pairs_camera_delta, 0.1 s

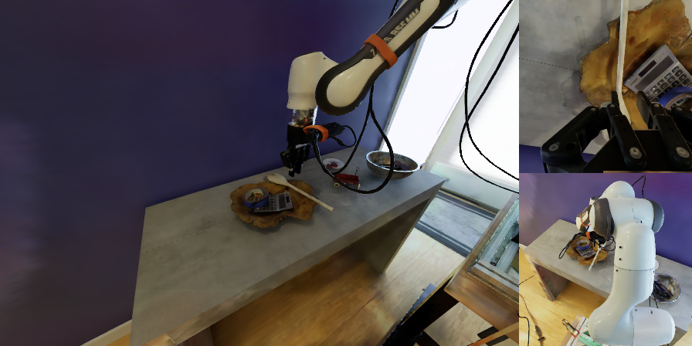R 126 -5 603, 1 86 50, -78 32 -54, 31. Camera 445, -3 -85 -53

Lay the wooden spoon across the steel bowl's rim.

position x=-3 y=+6 z=+5 rotation rx=+1.5 ry=+1.2 rz=-0.3 grip=+1
